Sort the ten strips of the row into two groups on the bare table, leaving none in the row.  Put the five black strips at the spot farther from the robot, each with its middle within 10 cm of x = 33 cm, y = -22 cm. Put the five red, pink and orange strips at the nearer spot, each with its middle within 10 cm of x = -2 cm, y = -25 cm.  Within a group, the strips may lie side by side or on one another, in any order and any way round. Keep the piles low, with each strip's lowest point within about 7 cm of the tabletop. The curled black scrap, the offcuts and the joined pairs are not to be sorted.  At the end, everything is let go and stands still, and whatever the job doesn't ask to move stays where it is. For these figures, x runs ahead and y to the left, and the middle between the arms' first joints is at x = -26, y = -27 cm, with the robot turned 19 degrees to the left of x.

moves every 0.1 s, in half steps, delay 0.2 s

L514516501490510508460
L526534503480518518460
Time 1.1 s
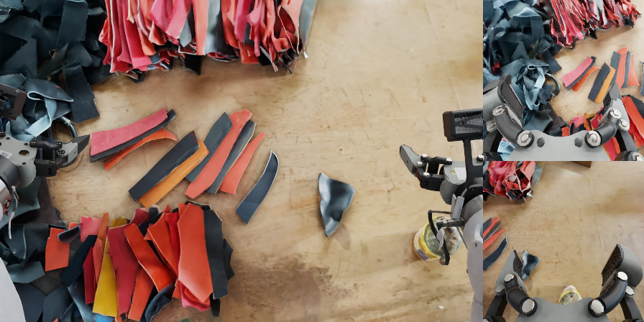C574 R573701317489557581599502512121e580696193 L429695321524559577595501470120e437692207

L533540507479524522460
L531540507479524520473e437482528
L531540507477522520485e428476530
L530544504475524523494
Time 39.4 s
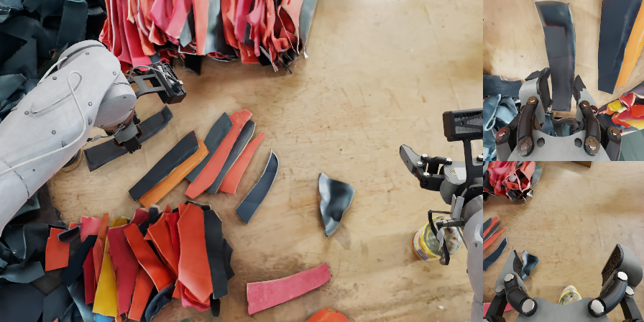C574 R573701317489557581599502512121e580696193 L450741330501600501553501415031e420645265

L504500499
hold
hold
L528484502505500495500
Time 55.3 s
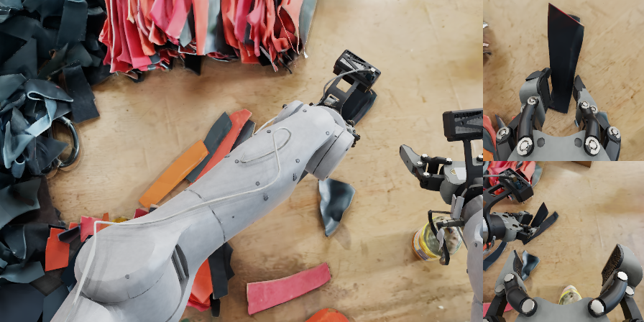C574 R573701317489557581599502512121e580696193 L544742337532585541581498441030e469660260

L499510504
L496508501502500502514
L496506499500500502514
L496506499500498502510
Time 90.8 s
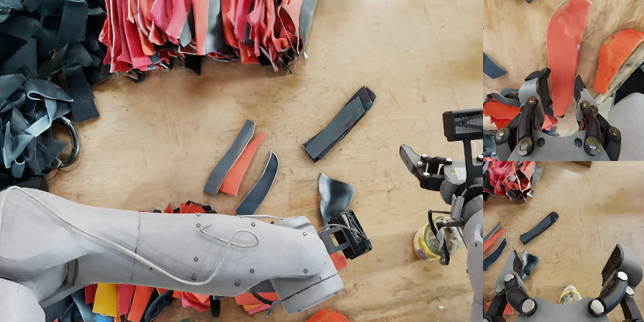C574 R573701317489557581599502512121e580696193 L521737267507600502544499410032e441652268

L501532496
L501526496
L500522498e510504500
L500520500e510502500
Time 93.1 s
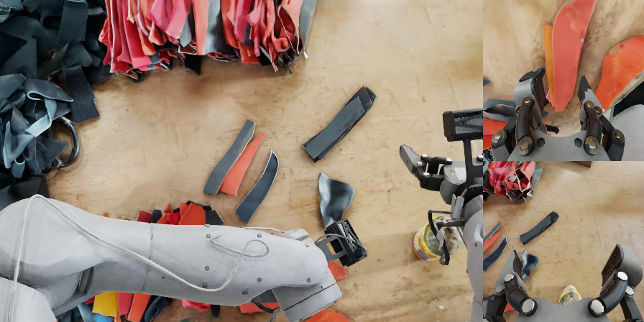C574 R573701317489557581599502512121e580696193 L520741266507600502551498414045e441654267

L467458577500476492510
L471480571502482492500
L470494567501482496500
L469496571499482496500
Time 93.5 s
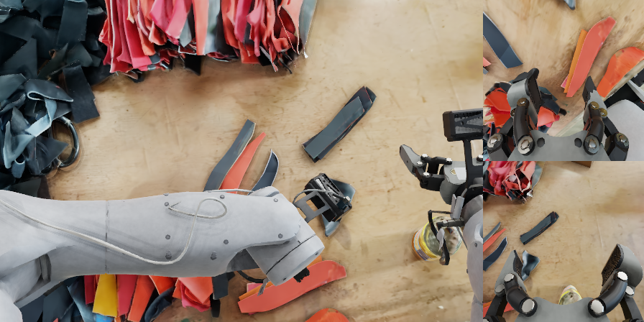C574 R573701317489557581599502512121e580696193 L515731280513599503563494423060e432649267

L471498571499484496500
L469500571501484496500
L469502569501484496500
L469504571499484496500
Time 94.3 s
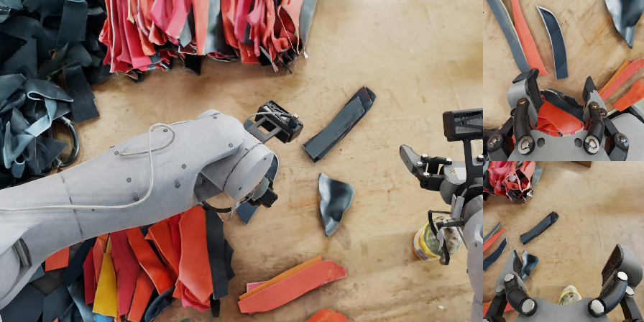C574 R573701317489557581599502512121e580696193 L504732307518598506578490438060e427649266

L483506541501490496500
L487506532501490496500
L490510530498490498500
L488510530498492498500
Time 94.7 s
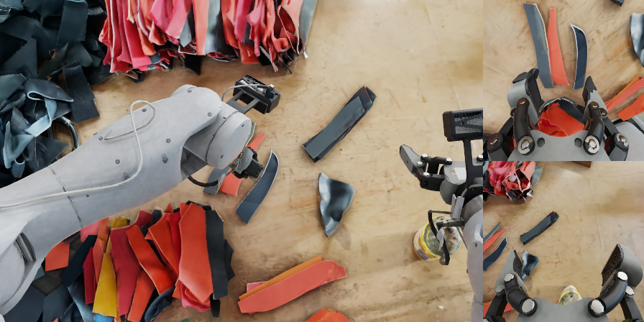C574 R573701317489557581599502512121e580696193 L499735316519598507582488445060e427651265

L493506525500494498500
L492506521500494498500
L495504515
L495504513500496498500
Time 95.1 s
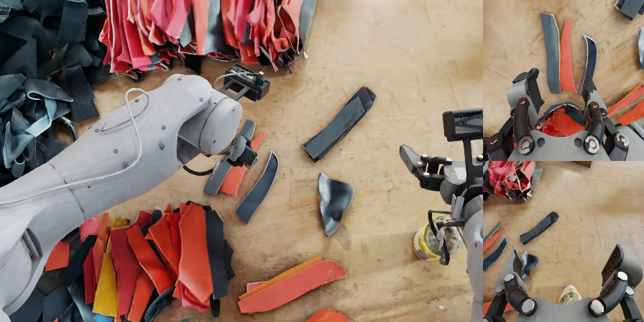C574 R573701317489557581599502512121e580696193 L497737321520598507585486449060e429651265

L497502514
L497502514500496498500
L497502514500494498500
L498502510
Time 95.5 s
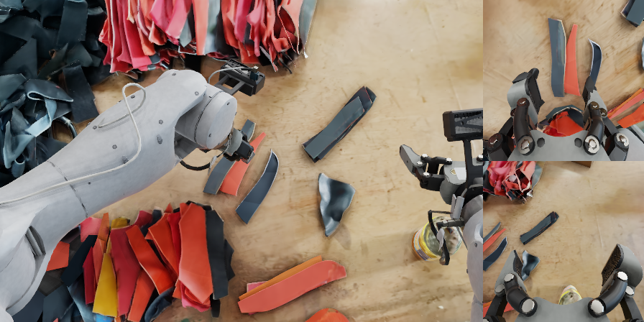C574 R573701317489557581599502512121e580696193 L496738323521598508586486451060e430652265

L499500504
hold
hold
hold
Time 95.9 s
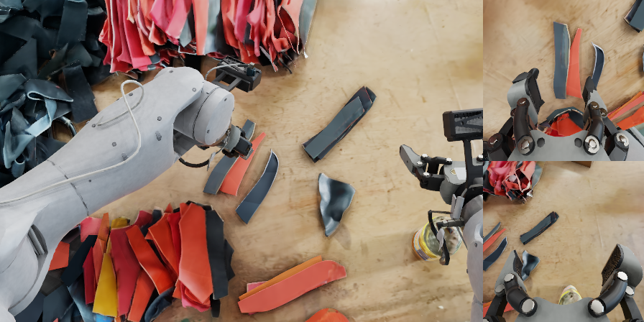C574 R573701317489557581599502512121e580696193 L495738325521597508587485452060e432652266

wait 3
L504510501490506498495
L504522499479512494495
L501526504477512495495
L498524508477510495495
L501526506486506497495
L496532507498498502495
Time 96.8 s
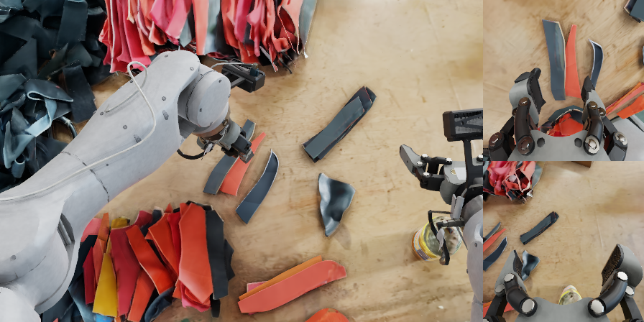C574 R573701317489557581599502512121e580696193 L497743323526596489580472446054e441653267

L498528502500498502495
L496524497500500502495
L498516500500500502495
L496514499500500502495
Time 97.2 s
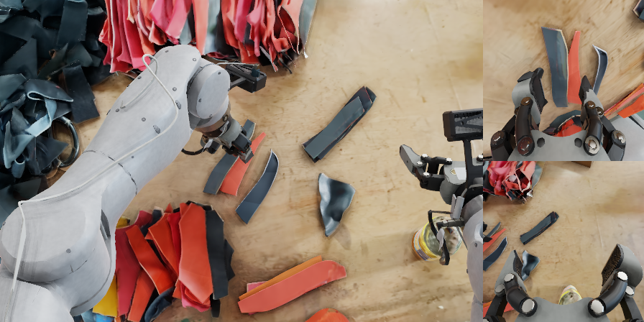C574 R573701317489557581599502512121e580696193 L497748324526596489580472447047e450654267

L496508501500500502495
L496508499500500500495
L498508498500500500495
L497508495500500502495
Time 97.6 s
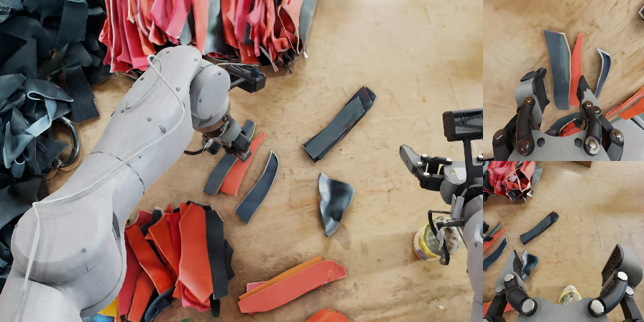C574 R573701317489557581599502512121e580696193 L497749325526596489580472447040e453654267

L497508495500500502495
L499506494500502502495
L499506494500502500495
L499506494500500500495
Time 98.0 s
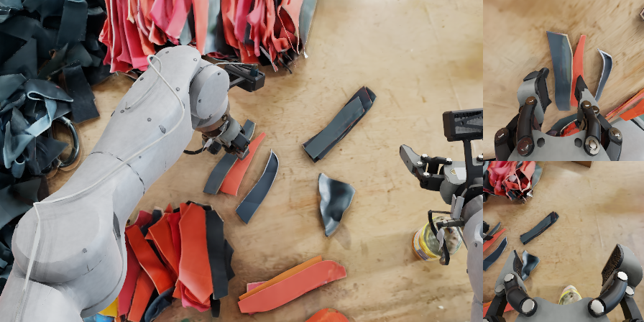C574 R573701317489557581599502512121e580696193 L496749326526596489581472448034e453654267

L499506494498500502495
L502504492498502502495
L501504494500502502495
L499504496500500500495
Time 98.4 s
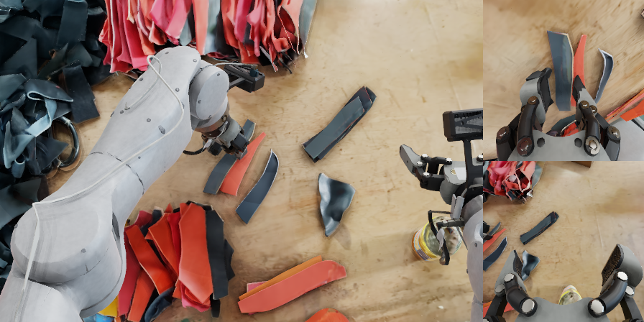C574 R573701317489557581599502512121e580696193 L497749325526596489580472448027e453654267

L499504496500500500495
L499504496500500500495
L501502496498502500495
L501502496498502500495
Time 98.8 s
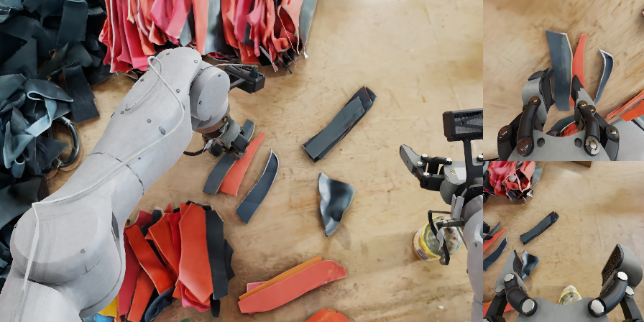C574 R573701317489557581599502512121e580696193 L496749325526596489581472448024e452655267

L498492498500500502508
L498482498
L500452500
L504426503
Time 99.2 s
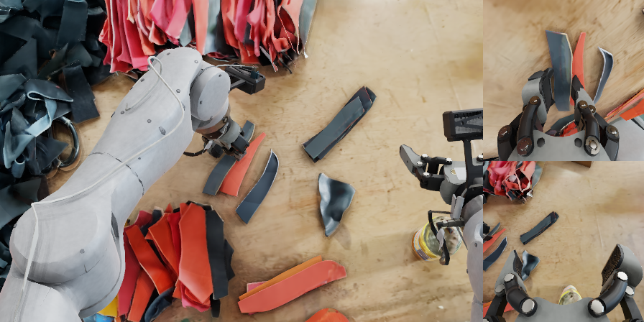C574 R573701317489557581599502512121e580696193 L496749324525596488581473448024e450654267

L505444507
L505476507
L502494502
L502494502
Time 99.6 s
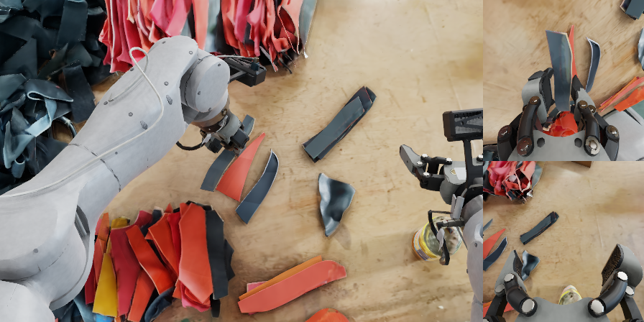C574 R573701317489557581599502512121e580696193 L496740324525596488580473447024e443652268

L502494502
L502494502
L502496502
L502496502
hold
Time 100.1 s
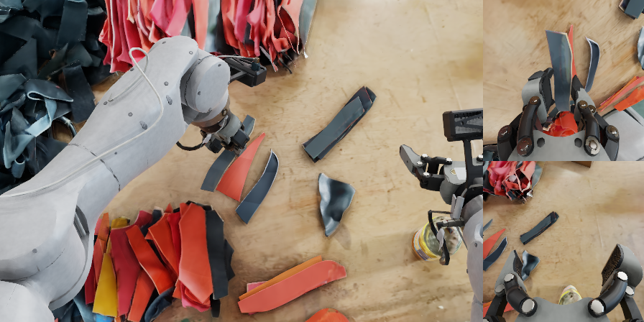C574 R573701317489557581599502512121e580696193 L496740324525596488580473447024e443651268

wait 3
L531480509513500495500
L564460517527502489500
L578466516529506490500
L575482514522506492500
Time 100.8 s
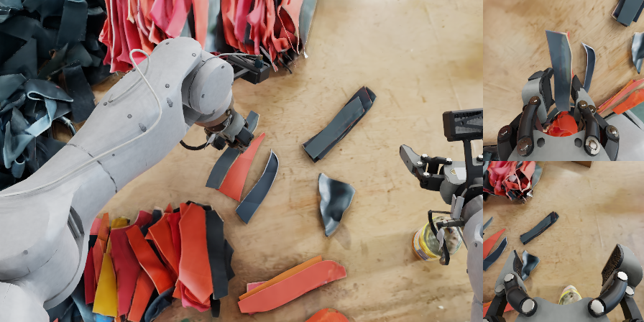C574 R573701317489557581599502512121e580696193 L502736326528596497580475445024e441651268

L569492512518504494500
L573496511520504492500
L573502511520504492500
L572506509518504494500
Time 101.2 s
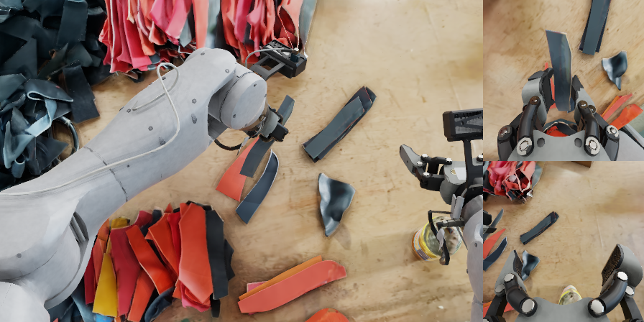C574 R573701317489557581599502512121e580696193 L517732331534593512577480440024e443651268

L569512512520504494500
L560518517520502494500
L552520513517500495500e542524486
L533516509511500498500e531520488
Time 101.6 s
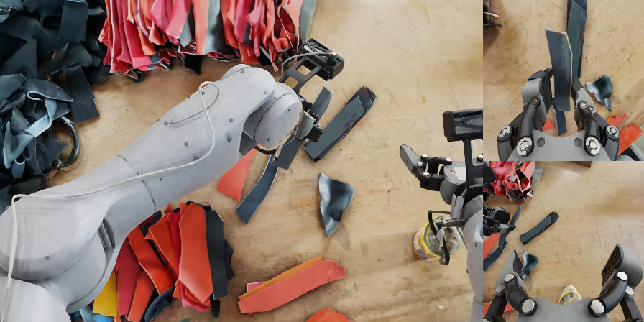C574 R573701317489557581599502512121e580696193 L532733333540588524574485435024e450654267

L523522507504500499500
L516526512504498499500
L512528509
L509526506
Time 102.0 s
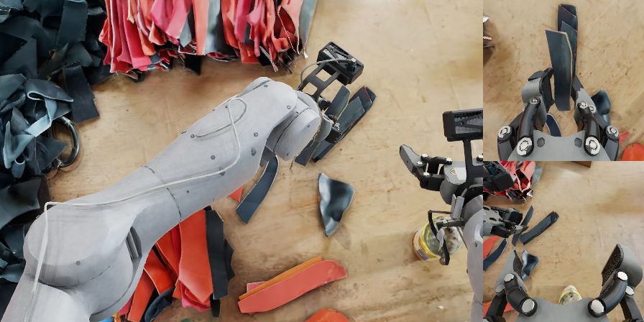C574 R573701317489557581599502512121e580696193 L538736335541586530574488434024e457656265

L505522507502500500500
L505518505
L501518504
L503516505
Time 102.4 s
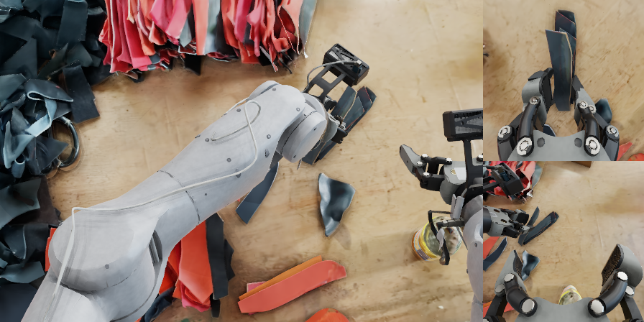C574 R573701317489557581599502512121e580696193 L540740336542585531573488433024e463657264

L503516505502500500500
L504514503
L498512500502498502514
L496508501502498502514
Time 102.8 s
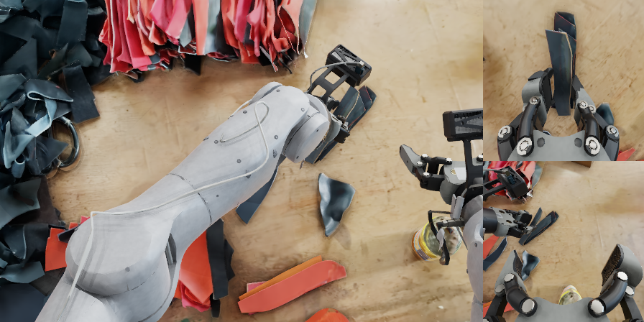C574 R573701317489557581599502512121e580696193 L542742337542585531573488433024e467657263

L498506500500500500510
hold
L496504499
L496504499
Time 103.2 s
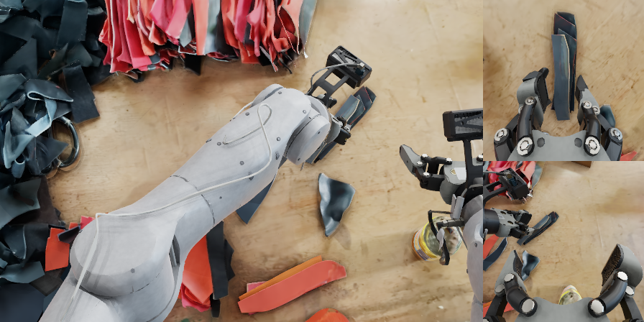C574 R573701317489557581599502512121e580696193 L542742337542585532573489433037e467657263

L498502500
L500500500
hold
hold
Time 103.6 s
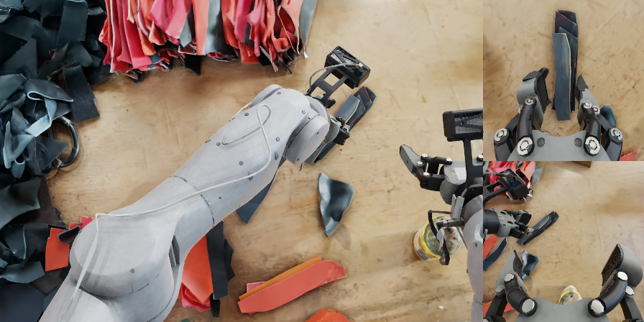C574 R573701317489557581599502512121e580696193 L542743337542585532574489433037e465657263

hold
L479470475493494513524
L457440452488486526524
L458444446492492521515
L460470447495496513500
L446492448493494513500
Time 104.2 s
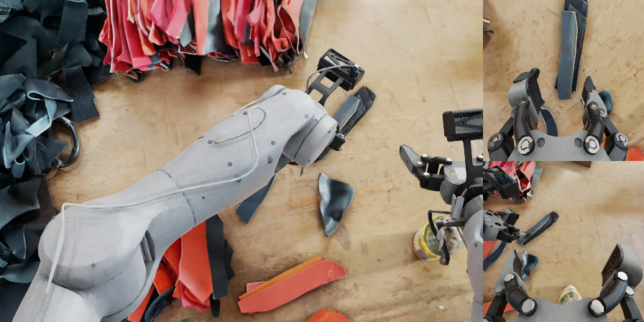C574 R573701317489557581599502512121e580696193 L534735330528591529580495440060e457656266

L465494464496496509500
L465498464496496509500
L454500456493496513500
L446502454493494515500
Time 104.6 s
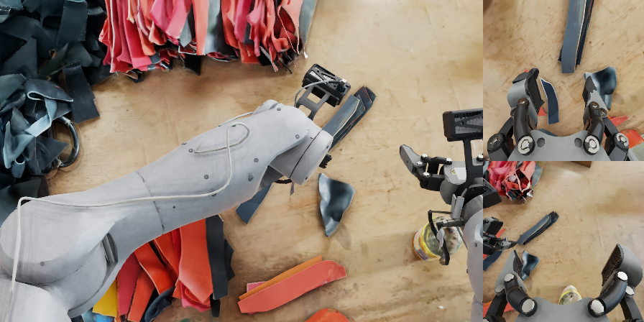C574 R573701317489557581599502512121e580696193 L525734321519595527583499444060e447655267

L464498468496496509500e473508492
L471500471496498507500e479510492
L474506470496496507500
L475506472496496507500
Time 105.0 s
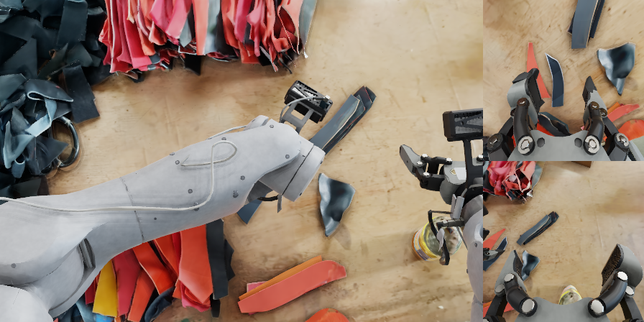C574 R573701317489557581599502512121e580696193 L516735314510597523585504447060e441655266

L481506475496498507500
L483504482497498505500
L487502485497498504500
L488500487499498504500
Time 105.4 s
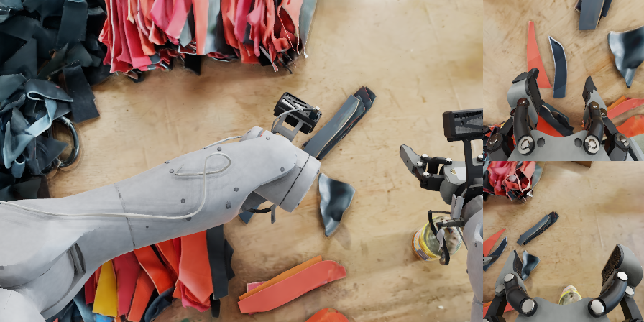C574 R573701317489557581599502512121e580696193 L512736310504598521586507450060e439656266

L490502488
L492502490499500504500
L489500492
L491500492497500504500
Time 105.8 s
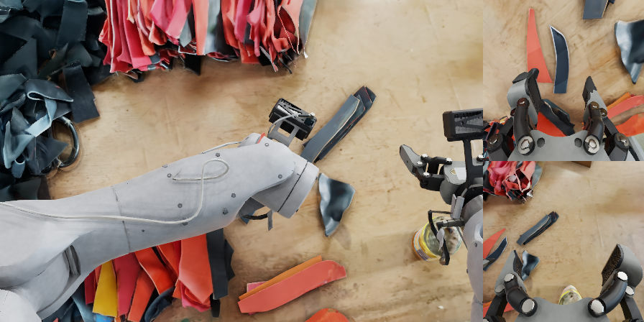C574 R573701317489557581599502512121e580696193 L509737308502598521587509451060e438655265

L497498495
hold
hold
hold
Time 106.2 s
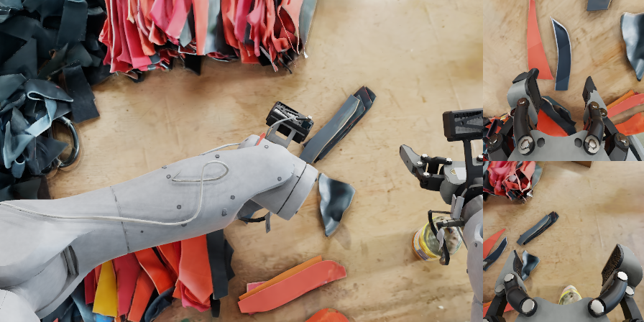C574 R573701317489557581599502512121e580696193 L509737307500598520586510451060e436655265

hold
L478502510496496491500
L459504518493494484500
L451504520493492484500
L476502507496498491500
L482502506495498493500
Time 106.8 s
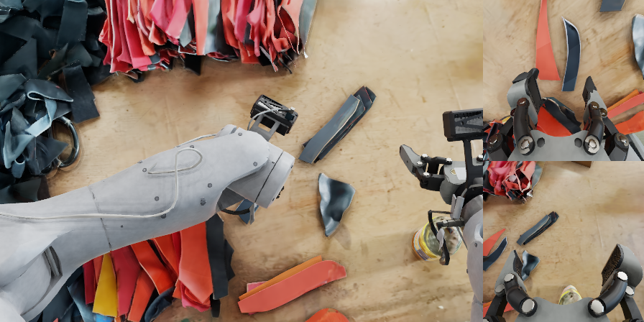C574 R573701317489557581599502512121e580696193 L502737310507598516588501453060e431656264

L482500506496498491500
L475502511496496491500
L480502508497498493500
L484502507497498495500
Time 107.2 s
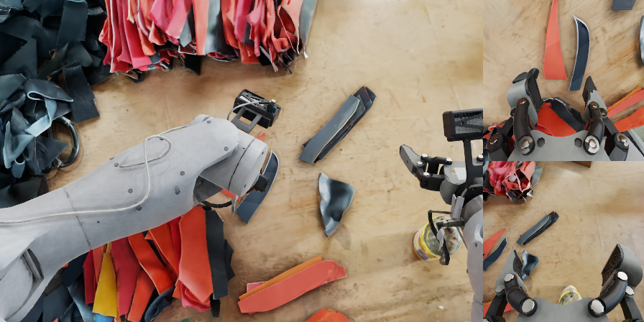C574 R573701317489557581599502512121e580696193 L499738311513598513588495454060e427656262

L484502507497496495500
L484502507497496495500
L484504507497498495500
L486504507
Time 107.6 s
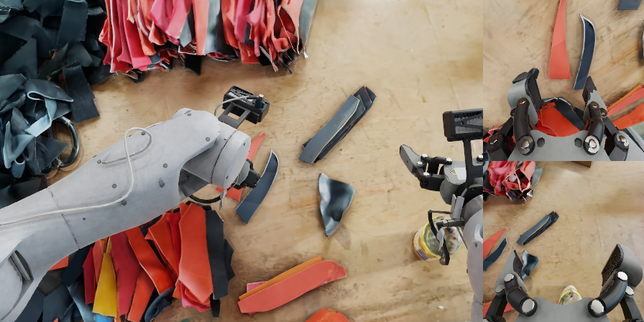C574 R573701317489557581599502512121e580696193 L496738312516598511589491455060e424656261

L489502506
L495502503
hold
hold
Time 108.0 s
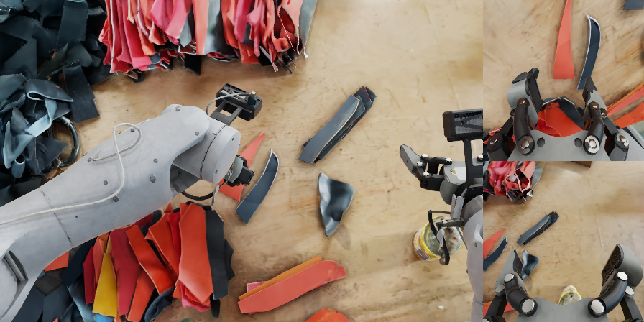C574 R573701317489557581599502512121e580696193 L495738313517598511589490455060e424656261

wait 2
L500508500499492512495
L504514501497486524495
L513516499498486528495
L510516502500486531495
L508516502498486530495
